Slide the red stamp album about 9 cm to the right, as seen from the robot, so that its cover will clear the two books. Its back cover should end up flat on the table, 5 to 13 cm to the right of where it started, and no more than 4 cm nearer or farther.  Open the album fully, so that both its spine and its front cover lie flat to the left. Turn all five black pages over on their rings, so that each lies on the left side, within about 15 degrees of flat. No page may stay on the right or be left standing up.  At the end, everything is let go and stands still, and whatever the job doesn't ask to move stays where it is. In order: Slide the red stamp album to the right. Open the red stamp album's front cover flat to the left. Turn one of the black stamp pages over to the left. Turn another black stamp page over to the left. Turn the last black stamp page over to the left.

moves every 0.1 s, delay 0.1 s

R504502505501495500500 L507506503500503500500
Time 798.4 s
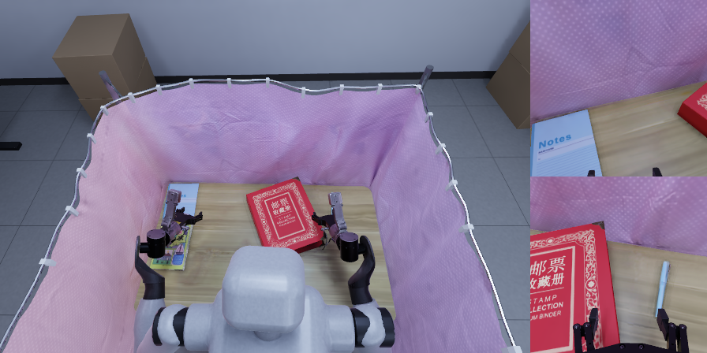C555 R551776397486558580599502516071e575766273 L418775401523558578596501471071e404762275

R509504510501491501500 L514511507501506499500
R519510518502486500500 L525520512501510499500
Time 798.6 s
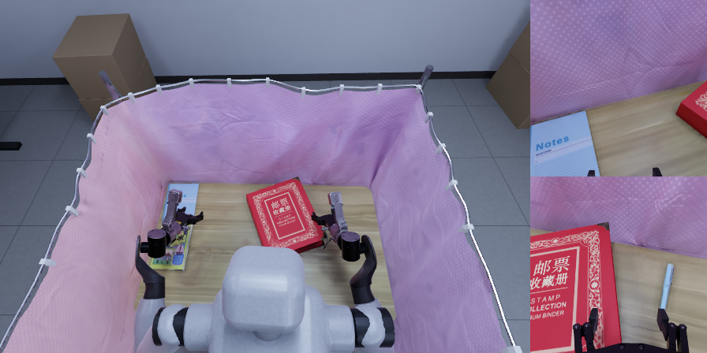C555 R551776399480557579597503523071e581764274 L420776402526557578595501467071e404761276

R522513523503481500500 L532526515501513499500
R526518525502479499500e553466524 L537529516501514499500
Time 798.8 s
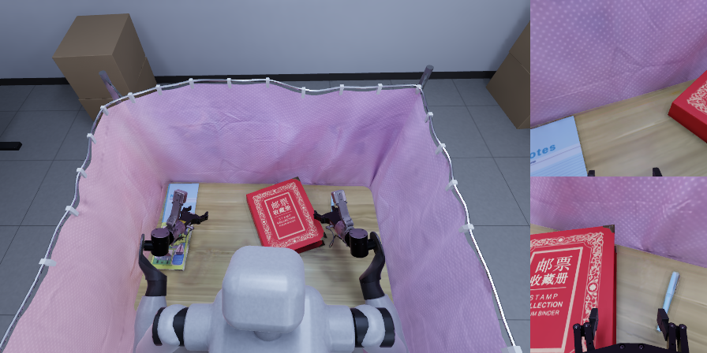C555 R553778402471555578594504533071e588761276 L425780405532556576592500461071e404761278

R522519525502479500500e541469531 L536529517501514499500
R518522524502479500500 L538528517501515498500
